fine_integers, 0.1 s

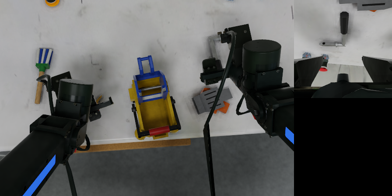R 519 -169 98, 67 9 -73, -17 98 -4, 79. L 413 201 40, 39 14 -91, -32 95 0, 27. Camera 261 33 759, 24 -1 -97, -2 -100 0
51888,-16870,9751,-2291,23846,303,7934,41292,20085,3972,-4473,26785,970,2653

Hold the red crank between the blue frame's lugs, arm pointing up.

52288,-16750,5171,-2139,23487,350,8024,41290,20088,3971,-4473,26778,950,2720
